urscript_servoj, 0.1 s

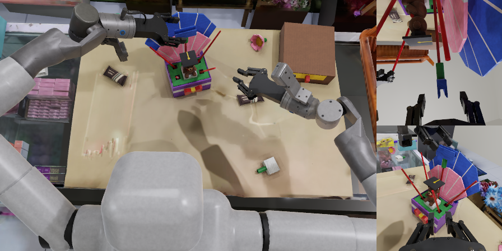R joints 38 94 -49 -120 73 -4 29, 412 -171 221, 52 82 -22, 85 -50 16, 19. L joints -127 39 127 -87 78 -15 34, 519 -2 276, 28 -83 -49, 95 32 1, 59. Camera 2 -45 1040, 31 1 -95, 2 -100 -1
servoj([0.6705, 1.6424, -0.8581, -2.0898, 1.2655, -0.0711, 0.5128]) # right
rq_move(188) # right
servoj([-2.2099, 0.6754, 2.2106, -1.5109, 1.3566, -0.2673, 0.5989]) # left
rq_move(47) # left

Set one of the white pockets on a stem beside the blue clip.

rq_move(186) # right
servoj([-2.2781, 0.6977, 2.1607, -1.6283, 1.2710, -0.2777, 0.3934]) # left
rq_move(32) # left
